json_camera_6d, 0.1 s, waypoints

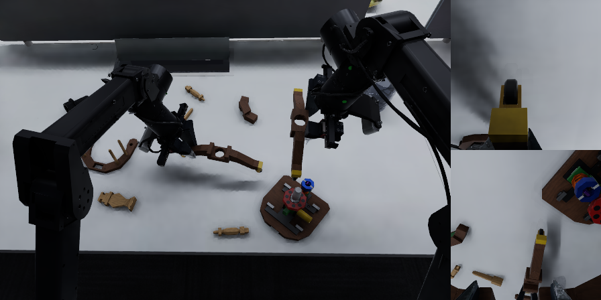R 165 -51 634, -22 42 88, -12 88 -45, 52. L -79 3 775, 50 56 66, 25 -83 51, 18. Camera 707, -3 -54 -84
{"right": {"position": [0.165, -0.051, 0.634], "rotation": [0.967, 0.209, 0.147, -0.123, 0.884, -0.450], "gripper": 0.052}, "left": {"position": [-0.079, 0.003, 0.775], "rotation": [-0.832, 0.089, 0.548, 0.247, -0.825, 0.508], "gripper": 0.018}}

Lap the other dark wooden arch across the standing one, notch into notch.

{"right": {"position": [0.102, -0.036, 0.655], "rotation": [0.954, 0.280, 0.108, -0.192, 0.846, -0.497], "gripper": 0.010}, "left": {"position": [-0.083, 0.007, 0.779], "rotation": [-0.845, 0.091, 0.528, 0.243, -0.813, 0.530], "gripper": 0.000}}
